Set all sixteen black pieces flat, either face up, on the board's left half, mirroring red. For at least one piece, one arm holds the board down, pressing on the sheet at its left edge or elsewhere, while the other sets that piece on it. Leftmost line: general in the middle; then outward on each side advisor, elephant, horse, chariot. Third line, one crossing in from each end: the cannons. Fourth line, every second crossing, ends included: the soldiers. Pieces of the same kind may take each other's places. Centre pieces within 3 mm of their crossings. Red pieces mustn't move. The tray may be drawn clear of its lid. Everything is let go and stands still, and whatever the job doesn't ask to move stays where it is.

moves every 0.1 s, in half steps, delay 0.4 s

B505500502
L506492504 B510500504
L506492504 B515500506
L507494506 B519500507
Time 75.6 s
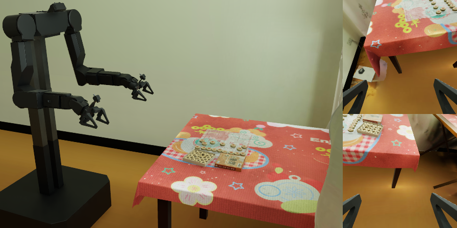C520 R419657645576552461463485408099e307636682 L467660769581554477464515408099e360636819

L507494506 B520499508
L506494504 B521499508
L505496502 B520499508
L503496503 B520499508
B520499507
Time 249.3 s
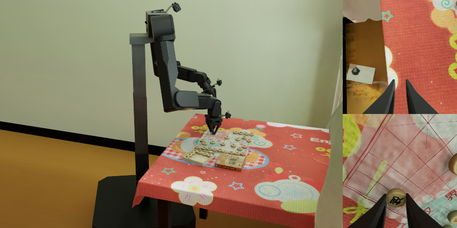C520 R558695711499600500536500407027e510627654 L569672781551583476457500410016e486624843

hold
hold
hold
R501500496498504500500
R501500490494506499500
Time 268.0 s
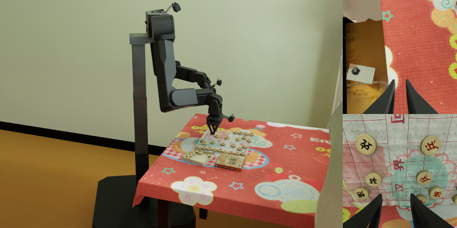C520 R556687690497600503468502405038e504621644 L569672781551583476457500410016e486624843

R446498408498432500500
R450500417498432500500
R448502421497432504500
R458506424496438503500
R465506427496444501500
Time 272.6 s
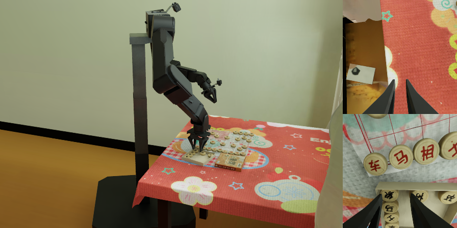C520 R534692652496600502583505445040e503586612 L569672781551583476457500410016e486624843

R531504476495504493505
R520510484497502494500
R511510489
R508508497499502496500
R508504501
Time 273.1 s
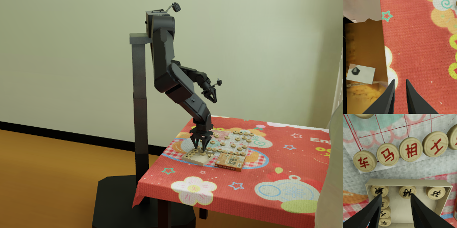C520 R537692649497600501584503445041e504584612 L569672781551583476457500410016e486624843

R503502504
R501502504
R501502504
R501500504
hold
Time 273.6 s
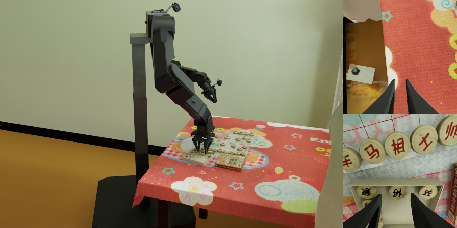C520 R539693646499600499584500445041e504585612 L569672781551583476457500410016e486624843

hold
hold
hold
hold
hold
hold
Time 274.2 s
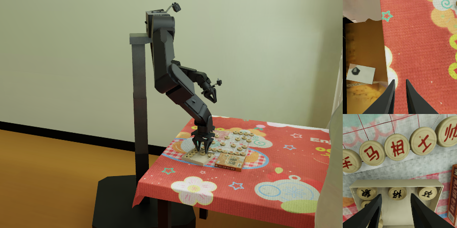C520 R540693647500600499583500445041e504585612 L569672781551583476457500410016e486624843

R498510500
R498518502
R496520501
R495516495
R497508492
R499504494
R501502496
hold
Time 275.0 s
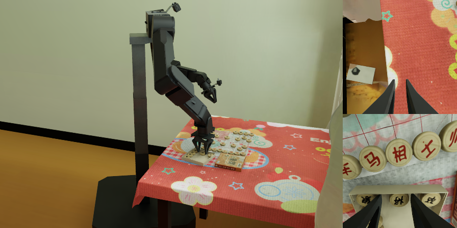C520 R540695648500600500583500444041e503587613 L569672781551583476457500410016e486624843

hold
hold
hold
hold
hold
R498502500500500502481
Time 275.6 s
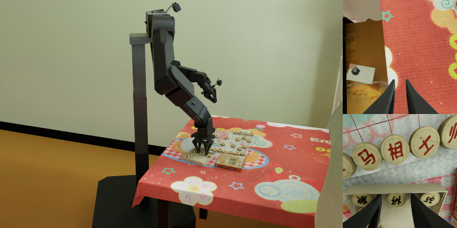C520 R540696647501600500583499444041e504587613 L569672781551583476457500410016e486624843

R498502500500500502481
R498498500500500500489
R498496502
R496486499
R497478496
R497464496500500500506
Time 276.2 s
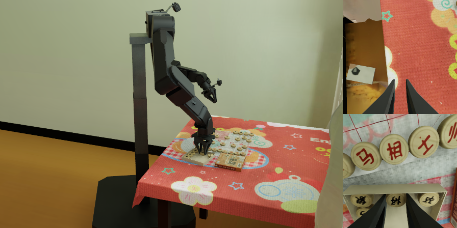C520 R540696646500600499583499444027e504587613 L569672781551583476457500410016e486624843

R495452489
R511450524500502502500
R530452562500504502500
R564468615506512497500
R586484648509520493500
R587496654509528493500
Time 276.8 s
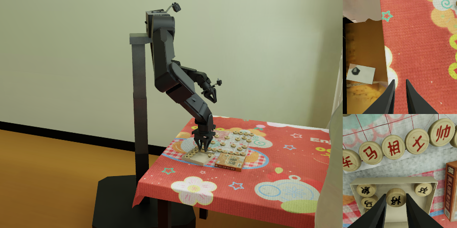C520 R540690646499600498583499444027e504585613 L569672781551583476457500410016e486624843

R582496646509534495500
R581494636506538497500
R584494634506542497500
R580498627504544499500
R573500618502544500500
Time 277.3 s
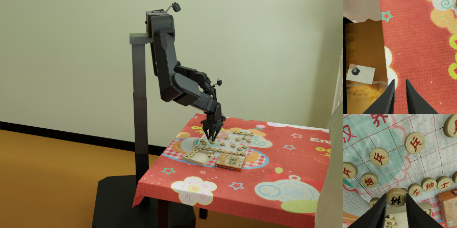C520 R554687671499600497571499430027e509599622 L569672780551583476457500410016e487624843

R565502605502542498500
R558502594502540500500
R544518568502534502500
R540532550502530500500
R524544517500522502500e527506544
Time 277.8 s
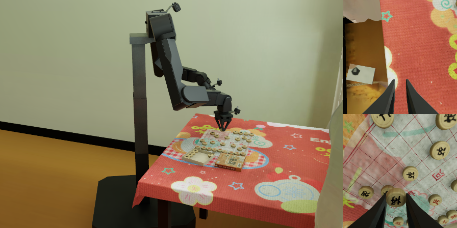C520 R572686703500600499540499409027e520619647 L569672780551583476457500410016e487624843

R514550500498516504500e523498525
R515534490496506503500
R513522492
R506508503
R501502506
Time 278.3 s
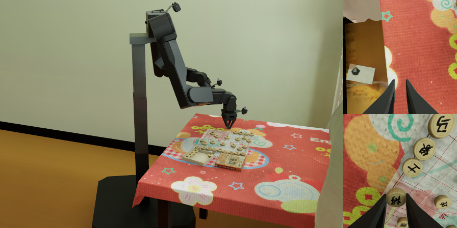C520 R583692718501600501516501401027e527625666 L569672781551583476457500410016e487624843

hold
hold
hold
R497502506502498500500
R497502508504496501500
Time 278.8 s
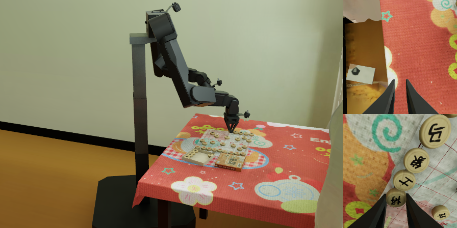C520 R585695716500600499514499401027e530625667 L569672781551583476457500410016e487624843

R497502508
hold
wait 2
R498500502500500500514
R498500500500500500514
R498500500500500500510
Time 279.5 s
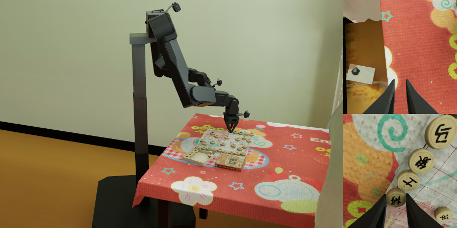C520 R584695717500600501516501401027e530625667 L569672781551583476457500410016e487624843

hold
hold
hold
R498492498
R501480494
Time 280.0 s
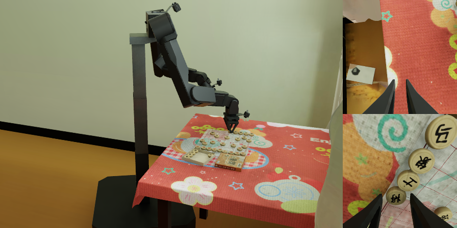C520 R584695717500600501516501401039e530624667 L569672781551583476457500410016e487624843

R494458485
R485442476
R457458430499502496500
R419486397500504500500e434478389
R389506373499512504494e409472375
R399498362494518499494
R399492380500524498486
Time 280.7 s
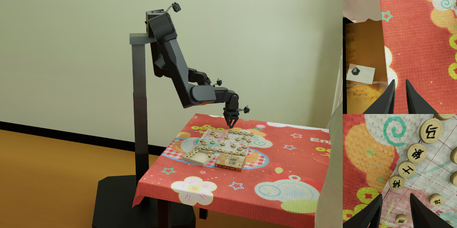C520 R583687716500600502516502401039e528623662 L569672781551583476457500410016e487624843

R400490384502528498490
R402490374498534500489
R406490371496536499495
R409490379498536498500
R411490379498536500500
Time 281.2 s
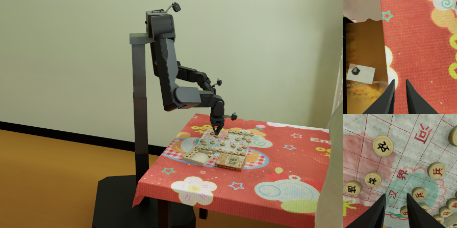C520 R556688686498600502498502400023e504616637 L569672781551583476457500410016e486624843

R420490391496536499500
R430490400494534497500
R440494417496528497500
R446498422498524500500
R471512444498518500500
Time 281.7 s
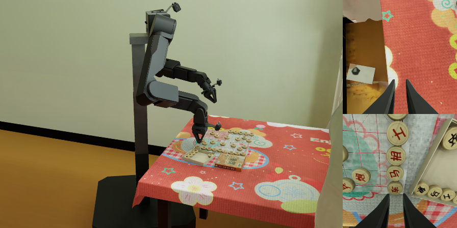C520 R533688658498600502467501406019e478605625 L569672781551583476457500410016e486624843

R490526456496512501500
R496532481498508502500
R505528493
R512514500
R508506499
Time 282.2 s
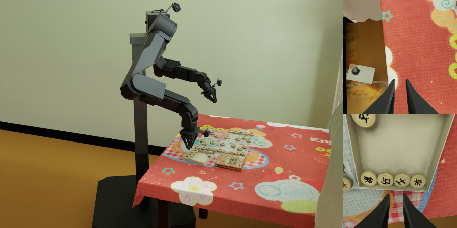C520 R523688644499600500452500412019e465599622 L569672781551583476457500410016e486624843

R503502496
R503502496
R503502496
R504500499
R504500499
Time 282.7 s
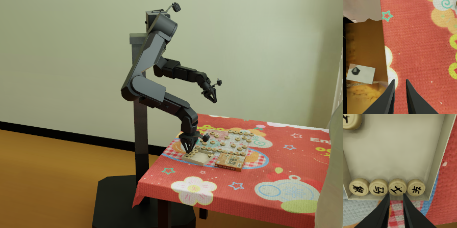C520 R523692643499600500449500414019e465601624 L569672781551583476457500410016e486624843

R504500499
hold
hold
R503500494
R507500491
R505506493
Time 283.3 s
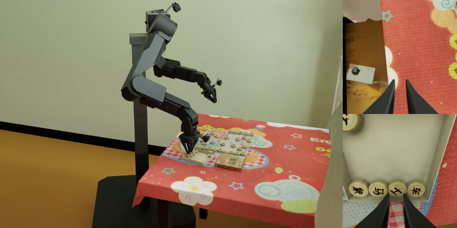C520 R523692643499600500449499414019e465601624 L569672781551583476457500410016e486624843

R503512496
R494514497
R486514500
R485510504
R486506502
R496504497
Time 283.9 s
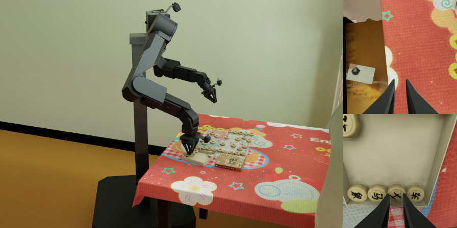C520 R524693642500600499449499414019e466602624 L569672781551583476457500410016e486624843

R507502491
R512502483
R517502478
R519502476
R519502474
R520504472
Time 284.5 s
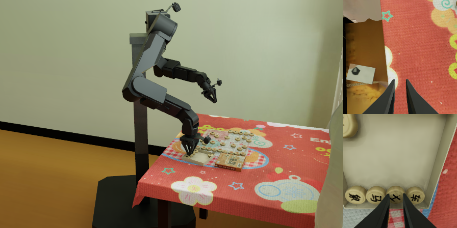C520 R524694641500600500449500414019e466602624 L569672781551583476457500410016e486624843

R516504472
R516504470
R512504471
R505504474
R499504480
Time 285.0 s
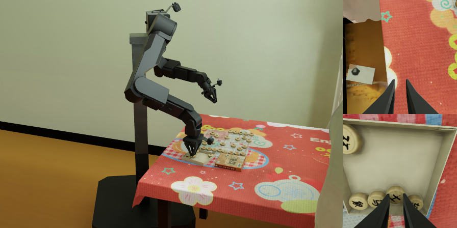C520 R528694639500600501449501414019e468602624 L569672780550583475457500410016e487624843

R489504491
R486504496
R484502502
R485500506
R487492506
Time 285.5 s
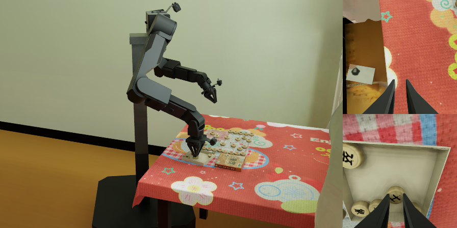C520 R531694637500600501449501414019e470602623 L569672780550583475457500410016e487624843

R488486502
R487482504502498502517
R488480502502498500517
R488492502500498500511
R488502499
R492504499
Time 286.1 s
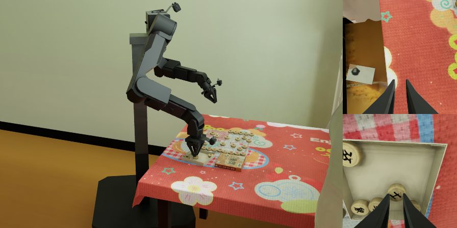C520 R530693638500600500448500415021e470602623 L569672780550583475457500410016e487624843

R492502497
R496498498
R496498498
R496498498
R496498498
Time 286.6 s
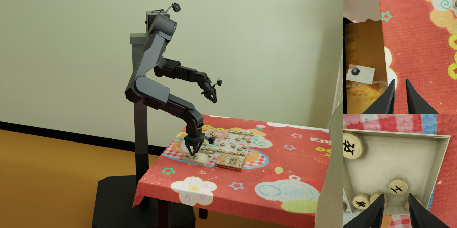C520 R529693639500600501449501414034e469601623 L569672780550583475457500410016e487624843

R494498499
R494500499
R492502499
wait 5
R499500496500476500500
R497500492500452500500
R494498481496466503500
R497500479494490503500
R499504494
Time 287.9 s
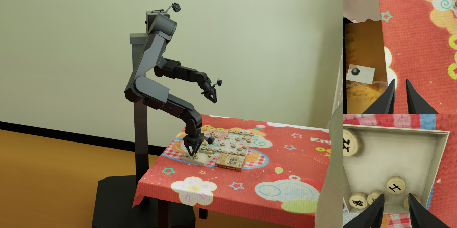C520 R528693639500600502451501413034e469601622 L569672780550583475457500410016e487624843

hold
hold
hold
hold
hold
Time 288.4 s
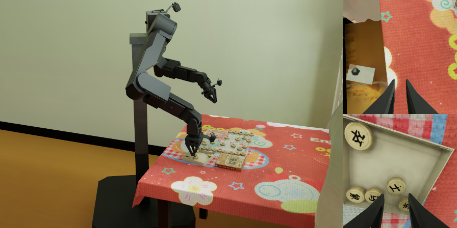C520 R528692638500600501468501405034e471596619 L569672780550583475457500410016e487624843

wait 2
R500504504
R499508506
R499512506
R503514506
R510512503
R512510503
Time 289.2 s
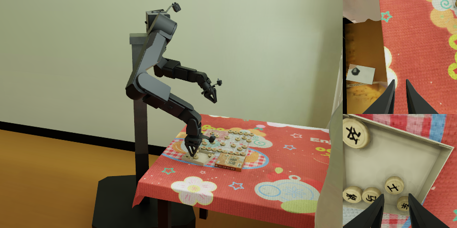C520 R528693637499600500468499405034e471597619 L569672780550583475457500410016e487624843

R514508502
R514508502
R520504501
R520500501
R516500502
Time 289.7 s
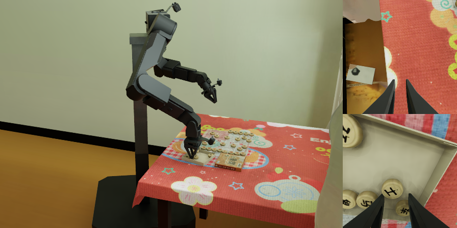C520 R527696637499600499468499405034e472598620 L569672780550583475457500410016e487624843

R510500503
R508500503
R508498503
R507498505
R507498505
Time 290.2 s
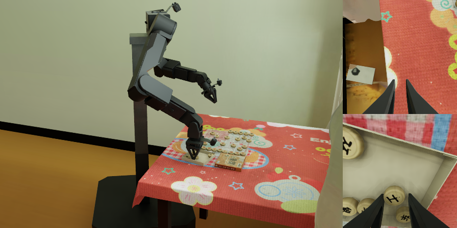C520 R529696636499600499468499405034e473599620 L569672780550583475457500410016e487624843

R506498503
R504500502
hold
hold
R500500502502500500488
R500500502502500500488
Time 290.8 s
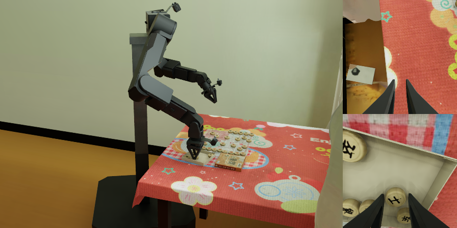C520 R530696636500600499468499405034e473599620 L569672780550583475457500410016e487624843

R500500498500502500492
hold
hold
hold
R500500500500500500506
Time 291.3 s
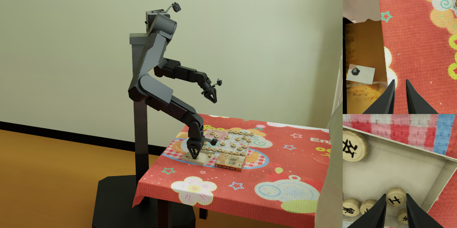C520 R530696637500600500468500405027e473599620 L569672780550583475457500410016e487624843

R498496500
R500488498
R500478498
R504464497
R500454496
R515452526
R531452560
R559468608503492494500
R579484639505490495500
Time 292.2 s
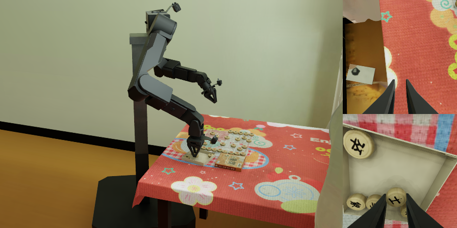C520 R530693638499600501467501406027e474599620 L569672780550583475457500410016e487624843

R578498653506488497500
R573500646505486495500
R568500635502488496500e580568568
R566500637504488499500
R569502640504488499500
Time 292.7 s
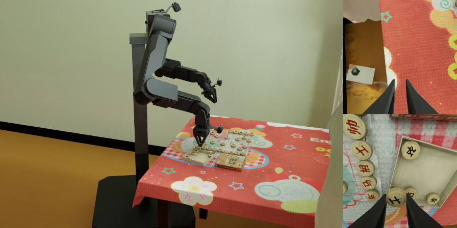C520 R542686659498600499469498405027e484607626 L569672780550583475456500410016e487624843

R567504627500488500500
R564506621498488500500
R560506616498488500500
R552508601498490502500e590508574
R547508589498490500500e582498567
